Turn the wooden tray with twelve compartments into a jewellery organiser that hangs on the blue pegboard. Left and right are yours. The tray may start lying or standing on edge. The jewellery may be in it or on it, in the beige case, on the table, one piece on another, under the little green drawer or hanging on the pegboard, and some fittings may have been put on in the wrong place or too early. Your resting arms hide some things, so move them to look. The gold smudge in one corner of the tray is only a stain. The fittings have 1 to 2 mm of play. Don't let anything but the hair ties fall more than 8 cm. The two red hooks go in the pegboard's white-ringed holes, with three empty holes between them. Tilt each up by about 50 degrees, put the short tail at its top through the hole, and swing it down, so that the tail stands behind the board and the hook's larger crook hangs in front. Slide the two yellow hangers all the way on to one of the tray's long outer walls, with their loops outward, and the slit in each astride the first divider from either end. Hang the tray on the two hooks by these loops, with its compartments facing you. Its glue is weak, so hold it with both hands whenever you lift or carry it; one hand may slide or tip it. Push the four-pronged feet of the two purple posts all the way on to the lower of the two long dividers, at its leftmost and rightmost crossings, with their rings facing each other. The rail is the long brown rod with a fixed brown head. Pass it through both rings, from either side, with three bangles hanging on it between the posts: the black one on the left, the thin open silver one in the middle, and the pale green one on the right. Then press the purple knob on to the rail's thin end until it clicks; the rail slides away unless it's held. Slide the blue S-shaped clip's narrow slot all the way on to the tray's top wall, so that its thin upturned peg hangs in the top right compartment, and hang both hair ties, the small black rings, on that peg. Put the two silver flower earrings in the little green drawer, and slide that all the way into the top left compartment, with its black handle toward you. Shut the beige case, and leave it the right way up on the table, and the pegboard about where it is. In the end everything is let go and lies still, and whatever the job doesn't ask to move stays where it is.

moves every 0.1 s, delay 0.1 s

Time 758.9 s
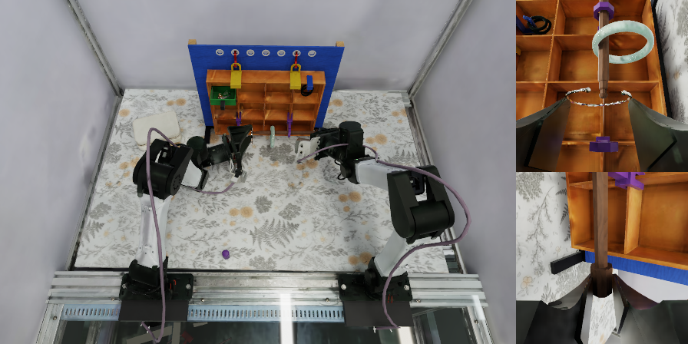C560 R553718412451546574500415552020 L500716409594498534500600505065

L513506501496498500490
L513507501496498500490
L513508500496499500490
L513507501497499500490
L513507501497499500490
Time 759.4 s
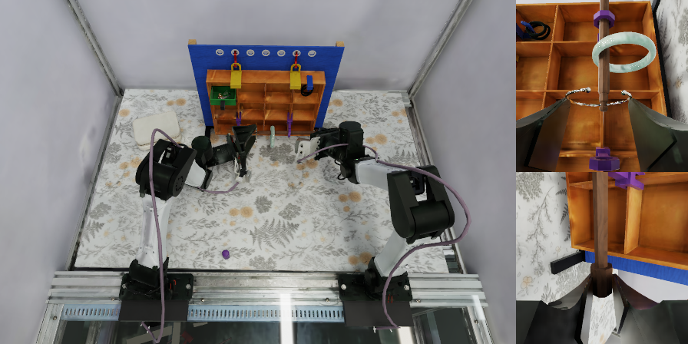C560 R553718412451546574500415552020 L503716409594498534500600504065

L513507500497498500490
L513507500497499500490
L513507500497499500490
L513506500497499500490
L512507500497498500490
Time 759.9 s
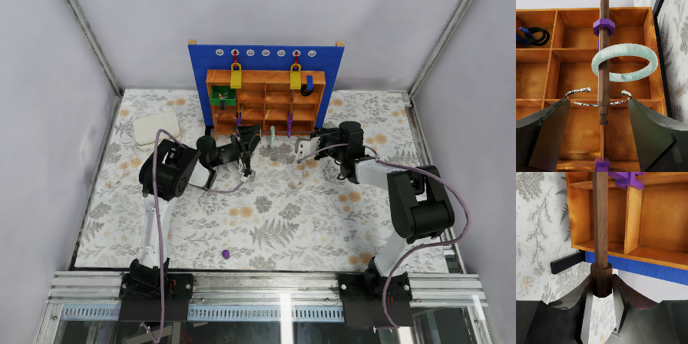C560 R553718412451546574500415552020 L506716409594498534501600504065

L513506499497498500490
L513506500497498500490
L513506501497499500490
L513506501497499500490
L510510502497499500490
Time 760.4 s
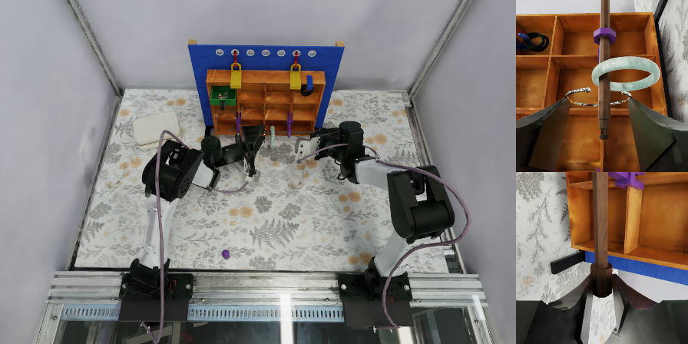C560 R553718412451546574500415552020 L510716409594498534501600504065

L507513502497499500490
L505515502497499501490
L504514502497499500490
L504512502
L504511503
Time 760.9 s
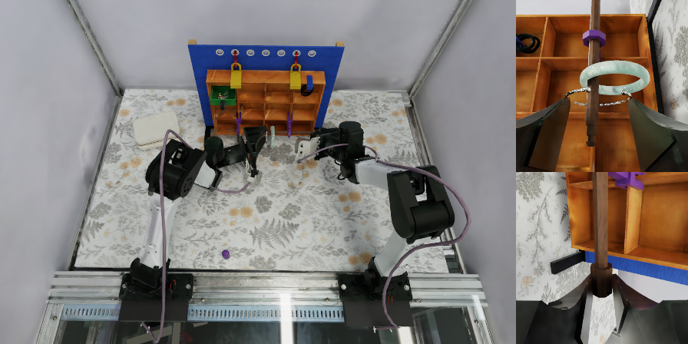C560 R553718412451546574500415552020 L511720410594499534500600502065

L504508502
L503504501
L503499500
L503498500
L503499500
L503498500
L503498500
L503499500
L503499500
L503499500
L503499500
L503499500
L503499499
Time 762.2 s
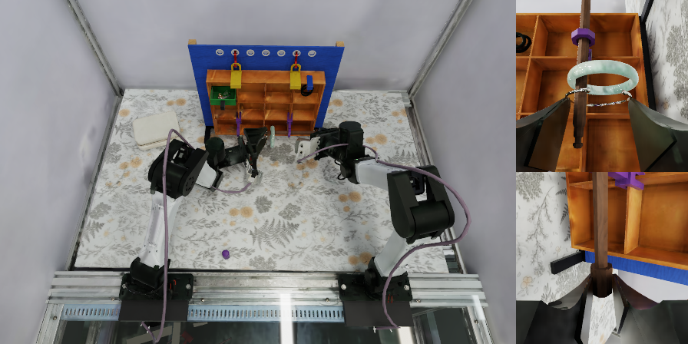C560 R553718412451546574500415552020 L511722411594500535500600501065

L503499499
L502499498
hold
hold
hold
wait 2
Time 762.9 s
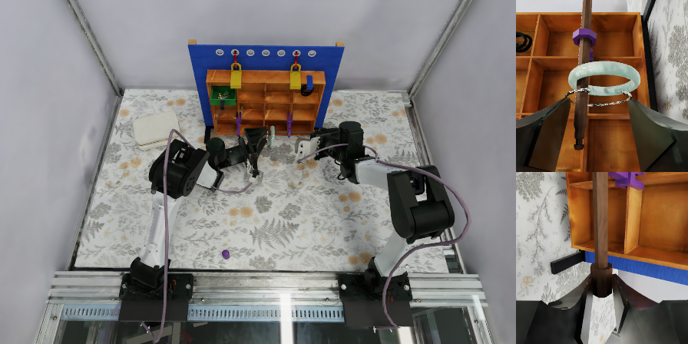C560 R553718412451546574500415552020 L511721411594499535501600502065

hold
hold
hold
hold
hold
L500501500500500501524
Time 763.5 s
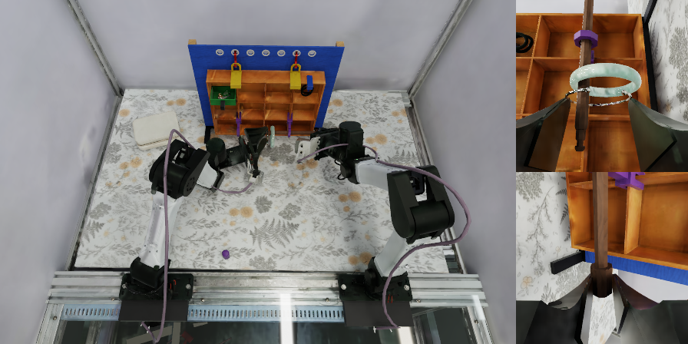C560 R553718412451546574500415552020 L512721411594499535501600502065

L500502500500500501524
L500501500500500501520
hold
hold
hold
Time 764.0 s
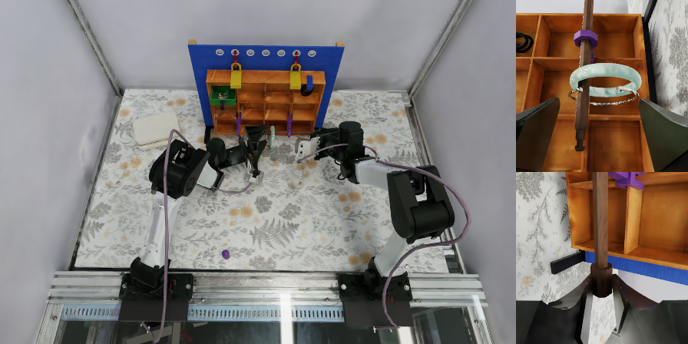C560 R553718412451546574500415552020 L512721411594499535501600502088

hold
L494502492
L487502485
L478502475
L471494470
L470482470505500498500
L466470474504498497505
